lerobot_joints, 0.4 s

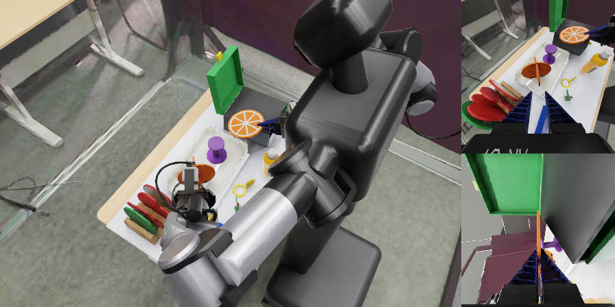R joints 25 -36 34 -103 -39 -28 -24, 282 -166 136, 94 27 -21, -20 -6 -98, 6. L joints -38 98 -79 -124 42 -6 72, 304 210 203, 44 -63 -64, -82 -57 0, 30. Camera -57 585 1182, 29 -47 -84, -85 -53 0
{"right_j1.pos": 25.1, "right_j2.pos": -35.7, "right_j3.pos": 34.2, "right_j4.pos": -102.8, "right_j5.pos": -39.4, "right_j6.pos": -27.9, "right_j7.pos": -23.7, "right_grip.pos": 6, "left_j1.pos": -38.0, "left_j2.pos": 98.0, "left_j3.pos": -79.1, "left_j4.pos": -124.2, "left_j5.pos": 42.4, "left_j6.pos": -5.7, "left_j7.pos": 72.4, "left_grip.pos": 29}

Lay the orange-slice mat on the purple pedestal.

{"right_j1.pos": 17.2, "right_j2.pos": -33.5, "right_j3.pos": 35.7, "right_j4.pos": -104.2, "right_j5.pos": -39.4, "right_j6.pos": -17.6, "right_j7.pos": -24.9, "right_grip.pos": 0, "left_j1.pos": -38.0, "left_j2.pos": 98.0, "left_j3.pos": -79.1, "left_j4.pos": -124.2, "left_j5.pos": 42.4, "left_j6.pos": -5.7, "left_j7.pos": 72.4, "left_grip.pos": 29}
